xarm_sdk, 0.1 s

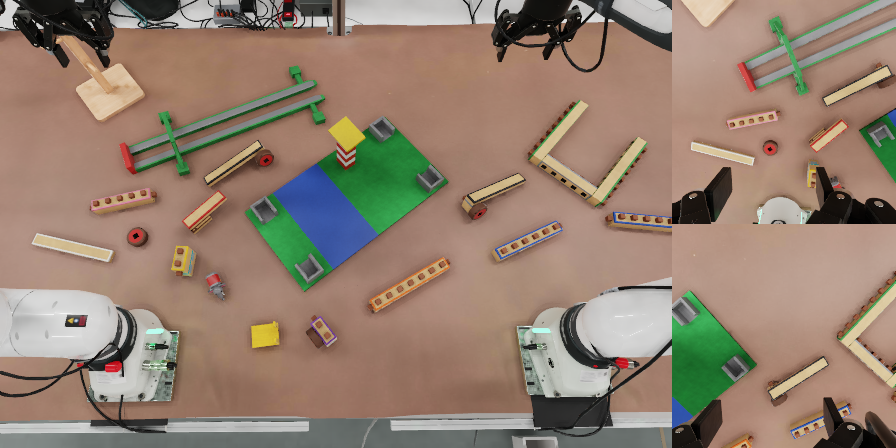R 519 -362 384, -6 -5 -100, 0 -100 5, 87. L 470 490 440, -16 5 -99, 2 -100 -5, 71. Camera -87 15 1036, 35 1 -94, -1 -100 -1
right.set_servo_cartesian([518.6, -362.3, 383.5, 177.1, 3.5, -0.1])
right.set_gripper_position(843)
left.set_servo_cartesian([469.5, 489.6, 440.3, -177.0, 8.9, 1.9])
left.set_gripper_position(691)

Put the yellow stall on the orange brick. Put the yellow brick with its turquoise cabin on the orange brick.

right.set_servo_cartesian([506.3, -332.7, 377.3, 175.6, 1.9, -0.3])
right.set_gripper_position(849)
left.set_servo_cartesian([452.3, 482.2, 426.5, -178.0, 9.0, 1.8])
left.set_gripper_position(519)
